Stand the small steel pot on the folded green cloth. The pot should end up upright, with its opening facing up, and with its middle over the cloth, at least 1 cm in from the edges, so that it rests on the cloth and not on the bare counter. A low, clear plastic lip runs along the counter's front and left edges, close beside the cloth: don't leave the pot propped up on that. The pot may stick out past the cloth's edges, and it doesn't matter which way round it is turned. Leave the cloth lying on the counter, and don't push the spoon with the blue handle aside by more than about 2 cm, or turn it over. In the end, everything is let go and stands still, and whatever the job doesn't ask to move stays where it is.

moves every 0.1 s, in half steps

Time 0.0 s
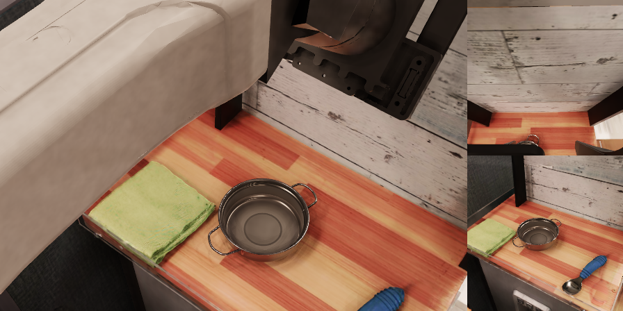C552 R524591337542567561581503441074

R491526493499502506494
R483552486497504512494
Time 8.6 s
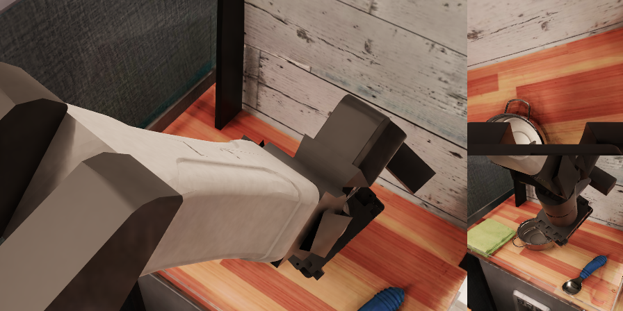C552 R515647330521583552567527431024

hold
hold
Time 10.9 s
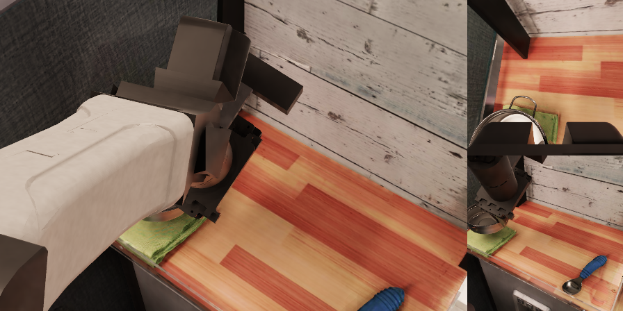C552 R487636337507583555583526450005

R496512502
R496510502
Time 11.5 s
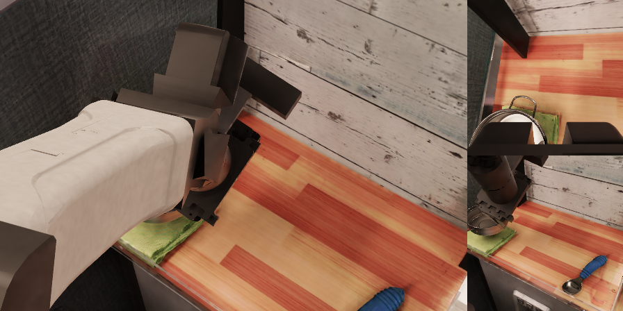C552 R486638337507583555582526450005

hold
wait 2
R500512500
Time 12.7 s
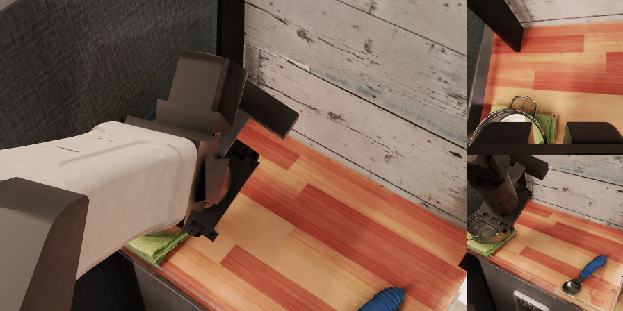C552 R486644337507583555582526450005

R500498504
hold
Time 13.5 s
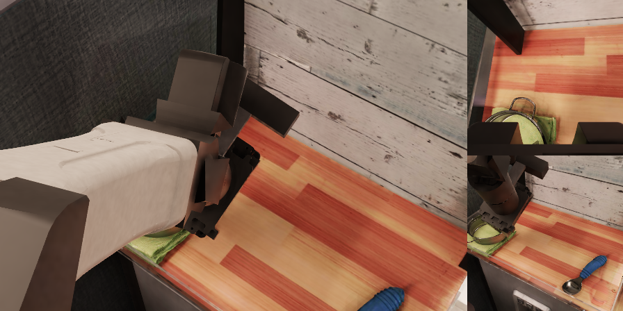C552 R486644338507582556582527450016

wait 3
R499490494
R499478492
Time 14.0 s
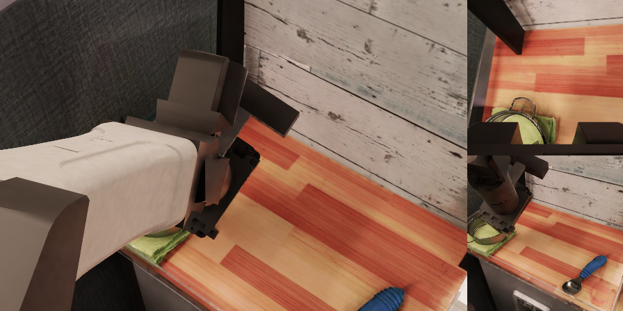C552 R486644337507583556582527450016

R496450484500498500513
R496424478500498500513
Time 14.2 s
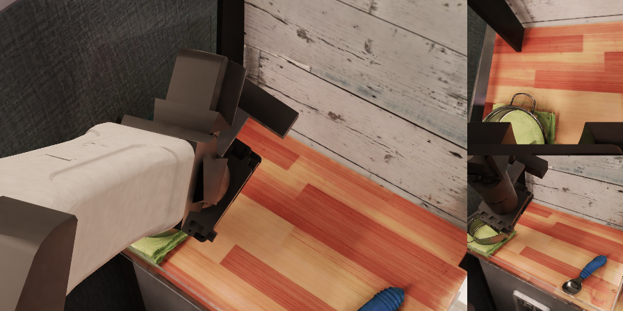C552 R486642336507583555582526450027

R498398476502498498527
R495390472500498500519
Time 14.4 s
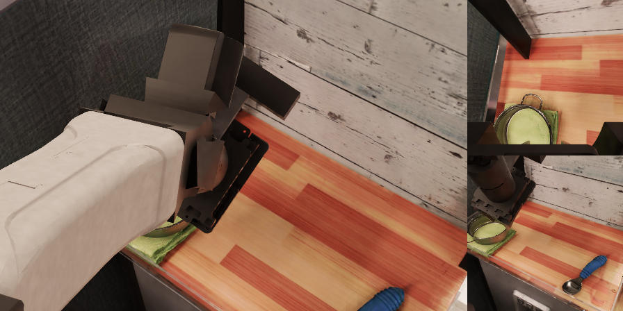C552 R486635336508581558582527450039

R493412467494498501535
R492438461490498503521
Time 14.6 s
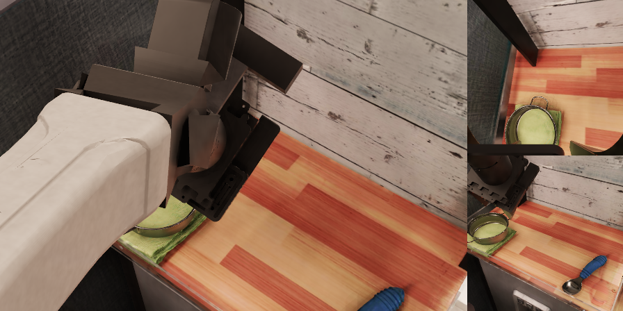C552 R486625336509579560583528451068

R492472463488498503513
R495488468488498503500
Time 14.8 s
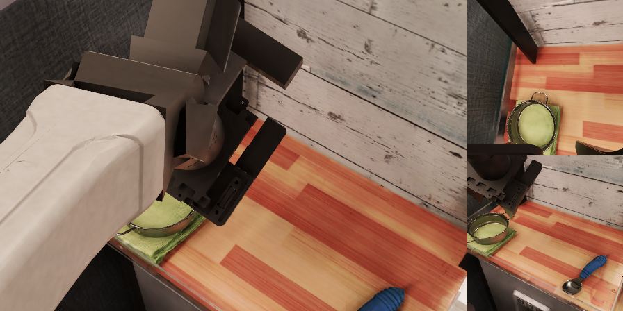C552 R485624333508581558582527450075

R496492480492498503500
R499488490
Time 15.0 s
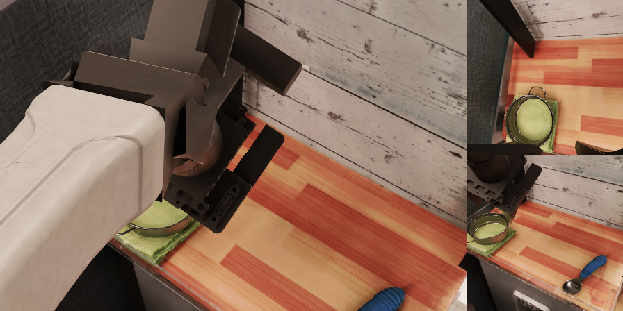C552 R485624332507583556582526450074

R502486496
R502484498
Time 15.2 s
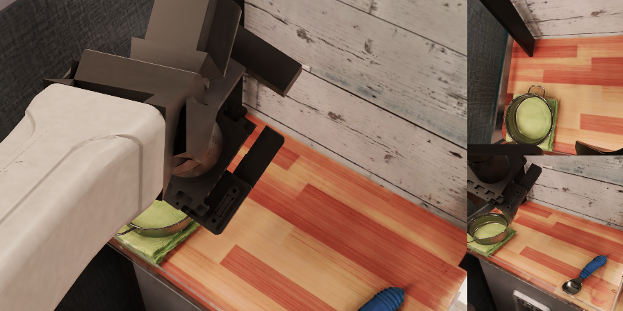C552 R485624331507583555582526450074

R502486500
R500490500
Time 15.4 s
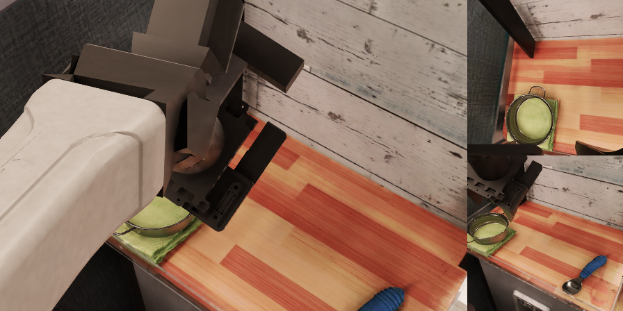C552 R485623331507583556582526450074

R500496500
hold
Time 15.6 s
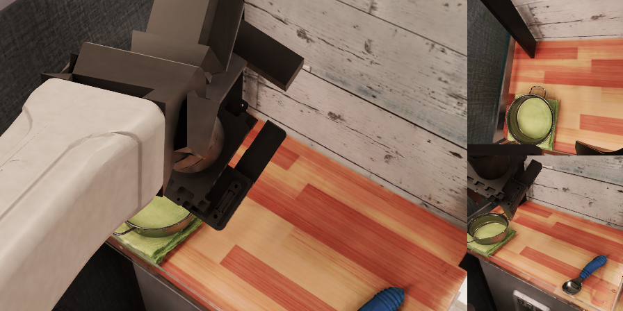C552 R485622331507583556583527450074

hold
hold
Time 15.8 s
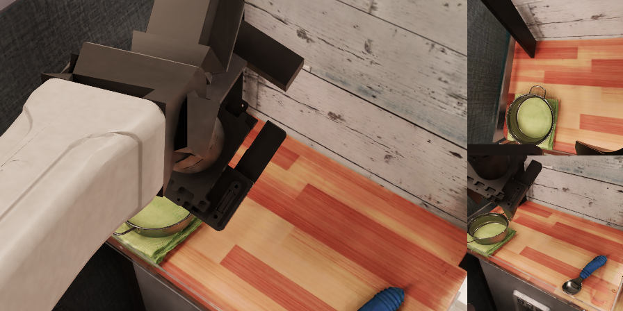C552 R485623331507583556583527450074

hold
hold
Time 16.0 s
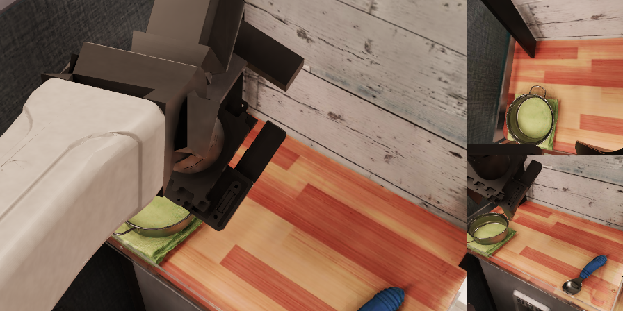C552 R485623331507583556583527450074

hold
hold
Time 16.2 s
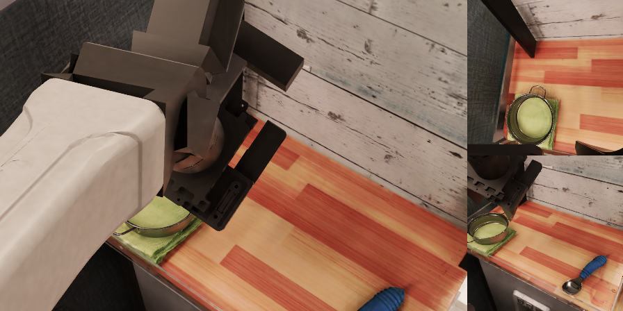C552 R485623331507583556583527450074

hold
hold
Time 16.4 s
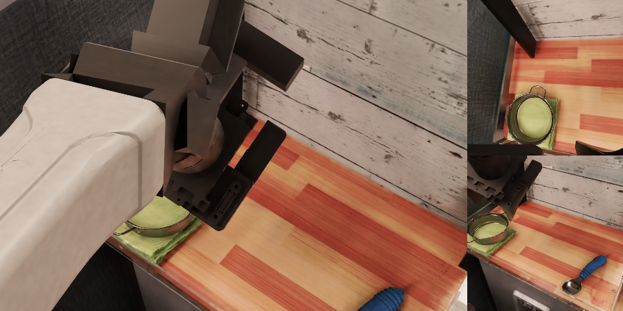C552 R485623331507583556583527450074

hold
hold
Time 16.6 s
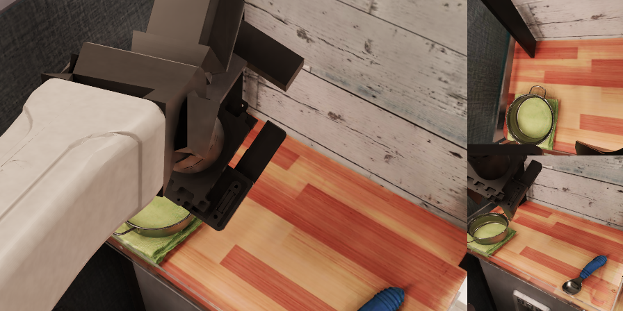C552 R485623331507583556583527450074

hold
hold
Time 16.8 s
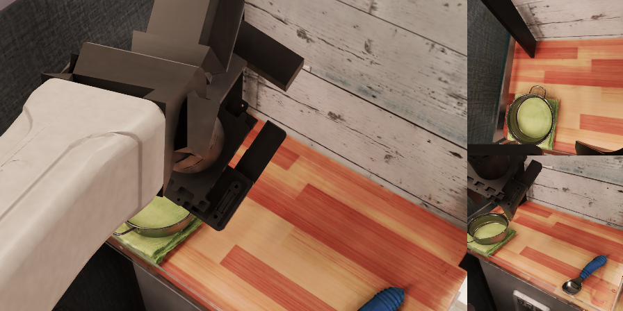C552 R485623331507583556583527450074

done
